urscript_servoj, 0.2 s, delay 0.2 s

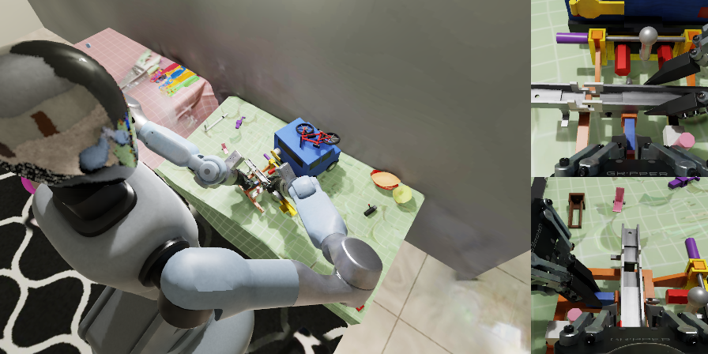R joints 4 55 -68 82 49 -13 -23, 484 51 68, 14 70 -70, 99 -17 3, 30. L joints 9 -48 62 -109 -101 11 -62, 450 81 51, 54 -10 -84, -18 -98 0, 10. Camera -15 -393 1122, 41 36 -84, 67 -75 0
servoj([0.0632, 0.9556, -1.1904, 1.4353, 0.8508, -0.2337, -0.4033]) # right
rq_move(182) # right
servoj([0.1534, -0.8393, 1.0882, -1.9103, -1.7607, 0.1949, -1.0781]) # left
rq_move(231) # left

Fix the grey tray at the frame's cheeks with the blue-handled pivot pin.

rq_move(184) # right
servoj([0.1513, -0.8462, 1.0887, -1.9069, -1.7575, 0.1959, -1.0855]) # left
rq_move(194) # left
